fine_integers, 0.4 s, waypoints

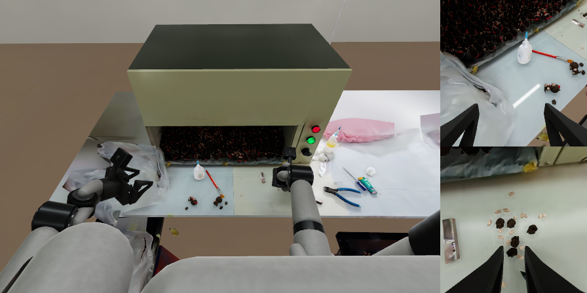R 553 -179 31, 56 -7 -82, -12 -99 0, 20. L 456 295 173, 66 -53 -53, -64 -77 -1, 63. Base. Camera 66 57 717, 69 0 -72, 0 -100 -1
55260,-17878,3079,29608,-1836,9203,2000,45619,29518,17296,23521,-8603,13059,6316,0,0,0

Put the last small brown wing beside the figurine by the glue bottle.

55345,-17882,2858,29606,-1846,9225,1957,45646,29529,17322,23524,-8607,13074,6434,0,0,-2
